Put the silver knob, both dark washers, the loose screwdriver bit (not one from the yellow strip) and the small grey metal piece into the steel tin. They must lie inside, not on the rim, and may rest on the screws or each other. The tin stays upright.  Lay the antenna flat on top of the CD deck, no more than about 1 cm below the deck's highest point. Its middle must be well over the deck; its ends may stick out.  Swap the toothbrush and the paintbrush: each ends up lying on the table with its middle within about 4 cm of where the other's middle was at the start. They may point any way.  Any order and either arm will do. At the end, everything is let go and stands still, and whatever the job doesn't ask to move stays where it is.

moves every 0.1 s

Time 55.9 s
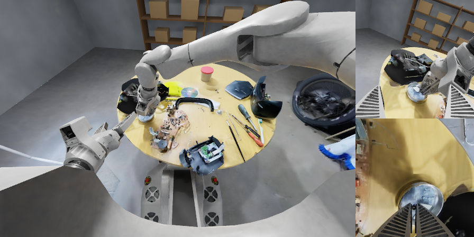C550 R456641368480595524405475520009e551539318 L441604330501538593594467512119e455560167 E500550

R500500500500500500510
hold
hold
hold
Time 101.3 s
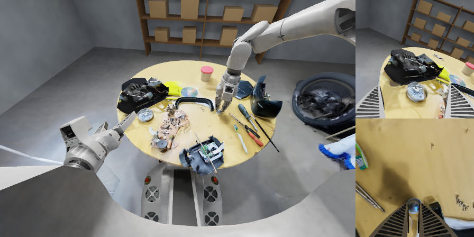C550 R559644377500600500405500531018e594524313 L441604330501538593594467512119e455560167 E500550

R501500500500500500495
R501500500500500500507
R500495500
R500490500
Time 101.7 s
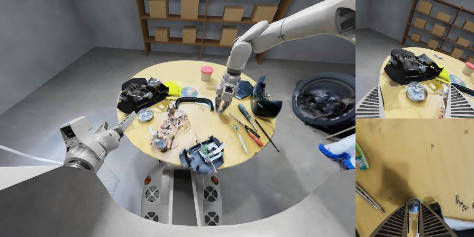C550 R559643377500600500405500531018e595523312 L441604330501538593594467512119e455560167 E500550

R501480501
R501473501
R500477501
R500483501e505497498
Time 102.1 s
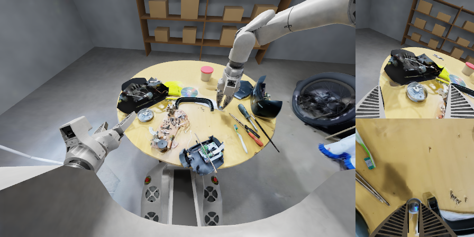C550 R559635377500600500405500531018e596519312 L441604330501538593594467512119e455560167 E500550

R500491500e504501498
R501498499
R501501498
R501500498
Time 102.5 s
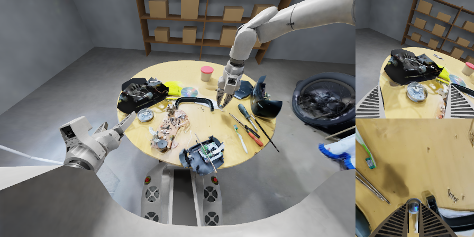C550 R559634377500600500405500531018e597519311 L441604330501538593594467512119e455560167 E500550

hold
hold
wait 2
R491497499
R483494498500501501500
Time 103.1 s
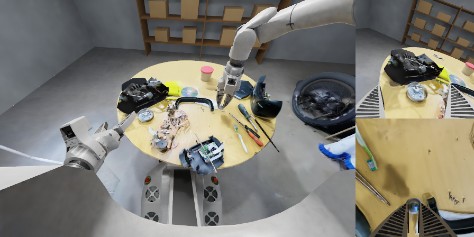C550 R557633376500600499405500531018e596519311 L441604330501538593594467512119e455560167 E500550

R462487498502504502500
R448481497503506503500
R436476496503508504500
R432475495504510504500
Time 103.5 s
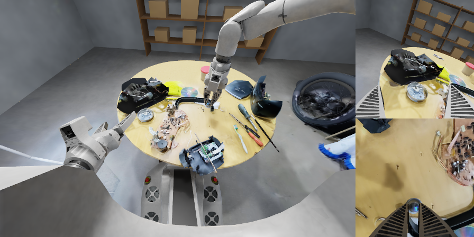C550 R536627374495600503409495540018e593514313 L441604330501538593594467512119e455560167 E500550

R430477495504511505500e486491506
R430480494504512506500e483496507
R432490491503513506500
R430495490504513505500
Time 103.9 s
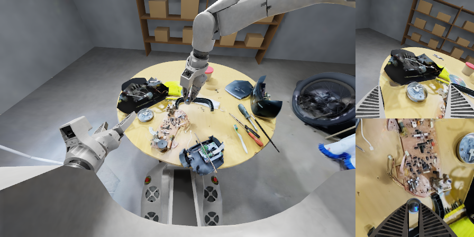C550 R507619371488599510418484555018e585512316 L441604330501538593594467512119e455560167 E500550

R428498490504513505500
R428501490504512506500e461516512
R428504490504511506500e457523511
R429507488502512505500
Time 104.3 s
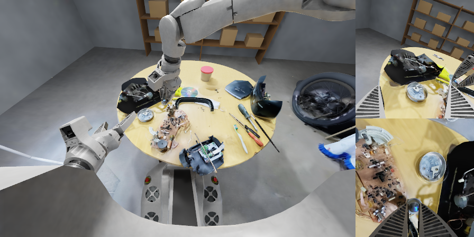C550 R478617368482597519430474566018e569516320 L441604330501538593594467512119e455560167 E500550

R429511488502511504500
R429515489502509504500
R443528489501506502500
R458538491501503501500e459540491
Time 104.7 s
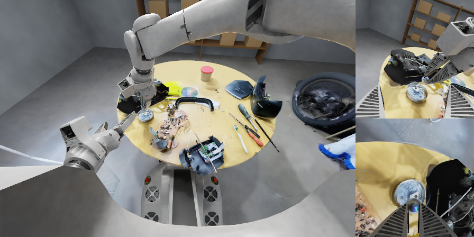C550 R453624366480595524439469573018e549526319 L441604330501538593594467512119e455560167 E500550

R478541494e478538492
R492540494
R500530498
R500522499
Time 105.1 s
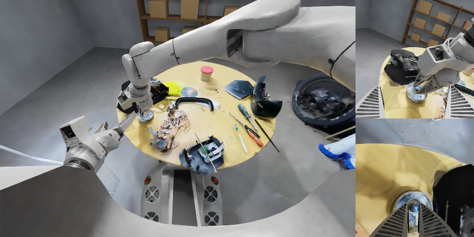C550 R450637364480595524439469573018e543536317 L441604330501538593594467512119e455560167 E500550

R500512501
R500505501
R500501501
hold
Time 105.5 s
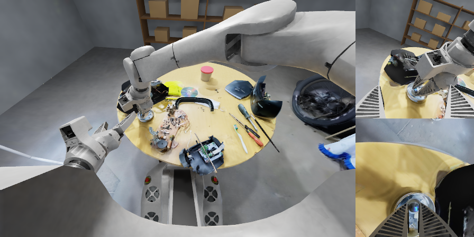C550 R450639364480595524439469573018e543538317 L441604330501538593594467512119e455560167 E500550

hold
hold
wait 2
R500501500500501500514
R500501501500501500510
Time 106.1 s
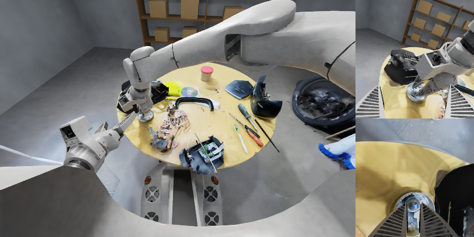C550 R450639364480595524440468573025e543538317 L441604330501538593594467512119e455560167 E500550

R500501500499500500505
hold
hold
hold
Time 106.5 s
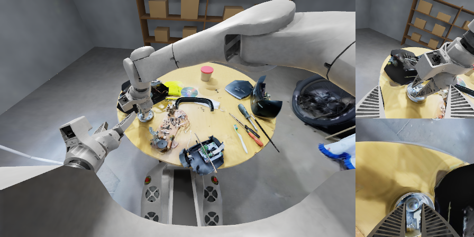C550 R450639364480595524440469573028e543538317 L441604330501538593594467512119e455560167 E500550

R501493499
R500486499
R501471499500500501532
R504461498501501500532
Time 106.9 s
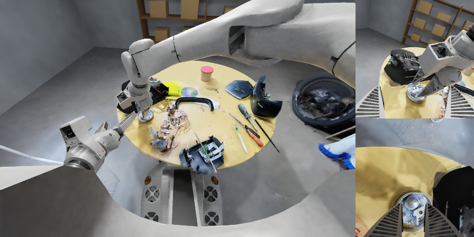C550 R450633363480595523439469573049e544534318 L441604330501538593594467512119e455560167 E500550

R506458498501501500518
R506459497
R506469498
R505478500e507492502
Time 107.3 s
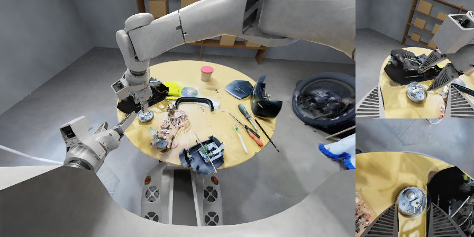C550 R452620361480595524440469573059e548526319 L441604330501538593594467512119e455560167 E500550

R502489500e504498501
R501496502
hold
hold
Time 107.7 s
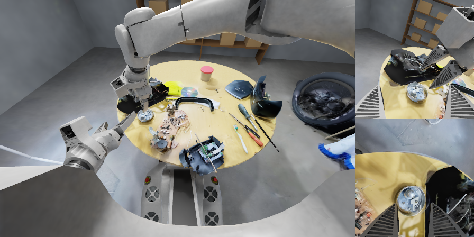C550 R452618361480595524440469573059e548525320 L441604330501538593594467512119e455560167 E500550

hold
hold
hold
hold
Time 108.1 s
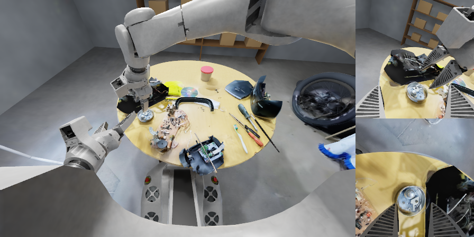C550 R452618361480595524440469573059e548525320 L441604330501538593594467512119e455560167 E500550

hold
hold
hold
hold
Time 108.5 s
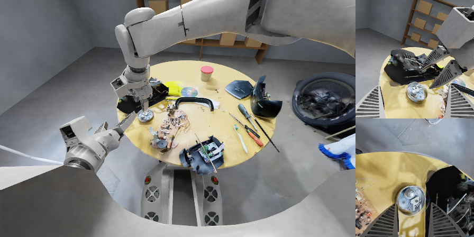C550 R452618361480595524440469574059e548525320 L441604330501538593594467512119e455560167 E500550

hold
hold
hold
hold
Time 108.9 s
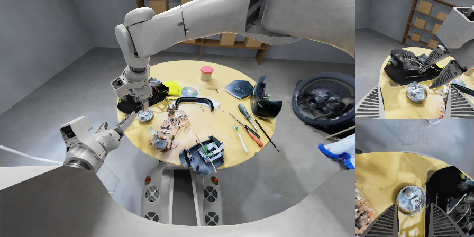C550 R452618361480595524440469574059e548525320 L441604330501538593594467512119e455560167 E500550

done
